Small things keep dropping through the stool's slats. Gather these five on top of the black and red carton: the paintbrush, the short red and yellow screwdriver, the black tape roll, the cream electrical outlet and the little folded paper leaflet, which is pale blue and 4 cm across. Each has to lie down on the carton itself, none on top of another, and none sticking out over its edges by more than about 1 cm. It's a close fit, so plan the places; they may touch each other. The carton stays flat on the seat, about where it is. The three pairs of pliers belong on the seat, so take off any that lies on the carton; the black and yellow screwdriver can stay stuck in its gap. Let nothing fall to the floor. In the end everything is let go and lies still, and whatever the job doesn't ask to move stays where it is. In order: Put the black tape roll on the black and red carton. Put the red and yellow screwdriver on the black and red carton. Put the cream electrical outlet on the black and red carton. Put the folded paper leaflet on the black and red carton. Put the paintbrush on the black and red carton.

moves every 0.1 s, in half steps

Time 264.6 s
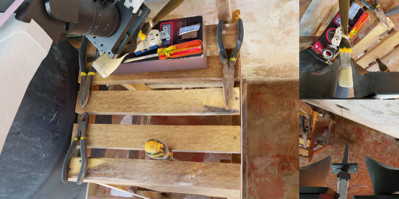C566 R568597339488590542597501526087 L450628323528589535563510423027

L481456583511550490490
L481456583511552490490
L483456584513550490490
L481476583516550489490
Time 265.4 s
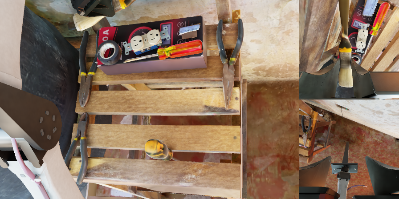C566 R568597339488590542597501526087 L441631345541589521530508405027

L513546515512544488490
L511538505507534490490
L509538504505528489490
L508534506505524489490
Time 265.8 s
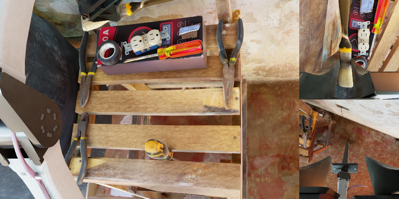C566 R568597339488590542597501526087 L441638345544588516515510402027

L507534503505520489490
L507532503503518488490
L508526501502516490490
L507518503503514488490
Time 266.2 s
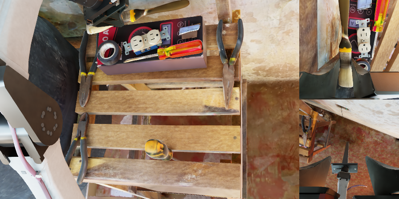C566 R568597339488590542597501526087 L441643345546588513508510401027

L507516503503512488490
L507516503503512488490
L507518503502512490490
L507516503502510490490
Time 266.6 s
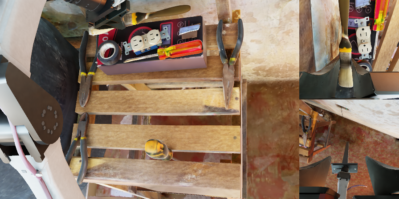C566 R568597339488590542597501526087 L441646345546588511505510401027

L507510503503508488490
L507504503503506488490
L507500503503506488490
L507498503503504488490
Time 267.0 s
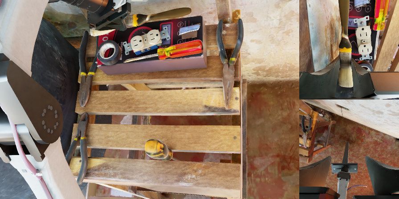C566 R568597339488590542597501526087 L441647345547588511503511401027

L507498503502504490490
L505498502501502492490
L505498502501502494490
L504500502
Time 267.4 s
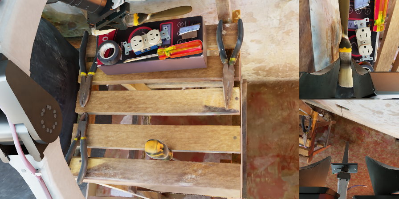C566 R568597339488590542597501526087 L442647346550586511502511401027

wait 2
L499496502
L499496502
L499496502
L499496502
L499496502
L499496502
L499496502
L499496502
L499496502
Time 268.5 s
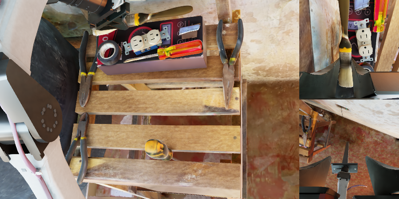C566 R568597339488590542597501526087 L442647346551585511502511401027

hold
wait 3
L496512498
L492522499
L491530496
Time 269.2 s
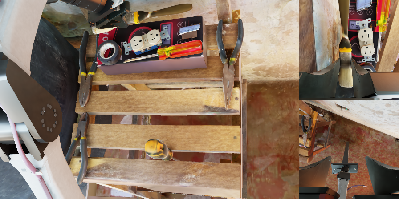C566 R568597339488590542597501526087 L442647347551585512502513401027

L491530490
L495530487
L496530489
L496532489
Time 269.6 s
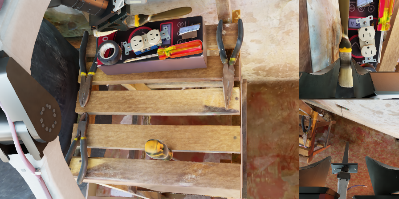C566 R568597339488590542597501526087 L442650347551585512503512401027

L496532489
L498532490
L499530488
L497524488
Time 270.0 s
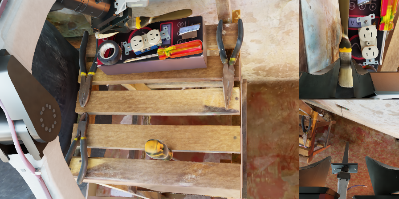C566 R568597339488590542597501526087 L441653347551585512503512401027

L497520488
L499516488
L498516490
L498514490
L498514490
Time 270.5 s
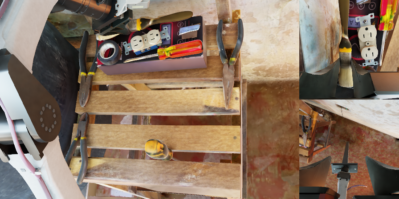C566 R568597339488590542597501526087 L441654346551585511503511401027

L497510492
L498504495
L499502497
hold
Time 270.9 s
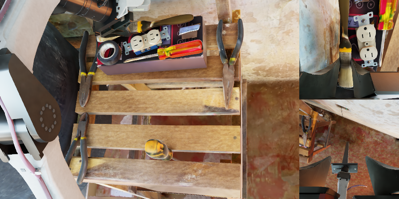C566 R568597339488590542597501526087 L441655346551585511502511401027

hold
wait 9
L498498499500498500514
L498498499500498500512
L498498499500498500510
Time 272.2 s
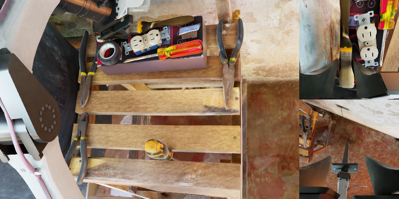C566 R568597339488590542597501526087 L441655346551585511502512401038

hold
hold
hold
L501484498
L501470498
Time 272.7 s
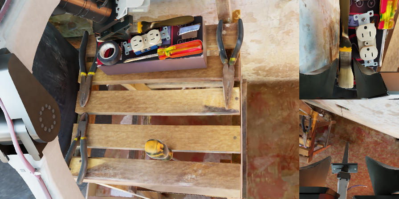C566 R568597339488590542597501526087 L441655345551586510503510401038

L501442503
L501418513507500499500
L495400491512502499500
L487400455509502500500
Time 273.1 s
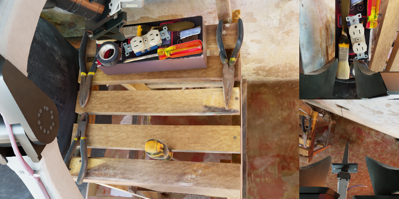C566 R568597339488590542597501526087 L440647340550586506504504400038

L483396425507502499500
L479396412507504499500
L488430447507506499500
L496464483509506500500
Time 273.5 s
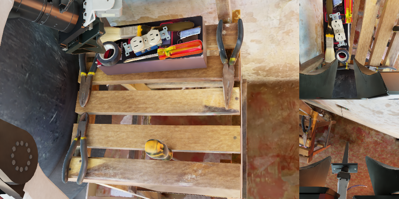C566 R568597339488590542597501526087 L436632327550586507506504400038

L505492504507508499500
L507500505505506498500
L506496507505506498500
L506494507505506498500
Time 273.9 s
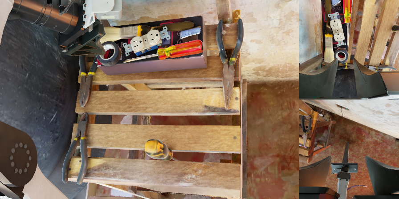C566 R568597339488590542597501526087 L436633326550587506505504400038

L505492509505506498500
L505492509505504498500
L505492509505502498500
L505492509
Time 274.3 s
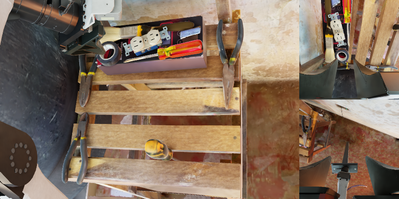C566 R568597339488590542597501526087 L436633326550586506503505400038

L504492506
L504494506
L503496503
hold
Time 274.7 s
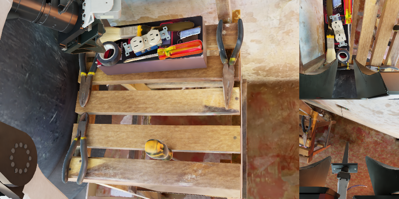C566 R568597339488590542597501526087 L437632327551586507503506400038

hold
hold
hold
hold
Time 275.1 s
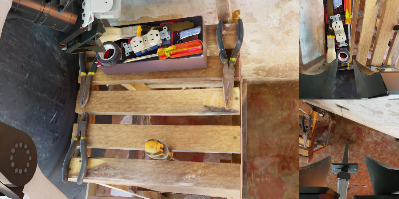C566 R568597339488590542597501526087 L437632327551586507503506400038

hold
hold
hold
hold
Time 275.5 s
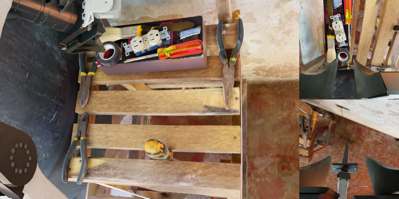C566 R568597339488590542597501526087 L437632327551586507503506400038

hold
hold
hold
hold
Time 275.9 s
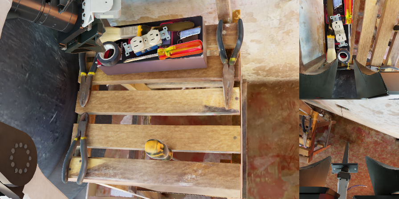C566 R568597339488590542597501526087 L437632327551586507503506400038

done
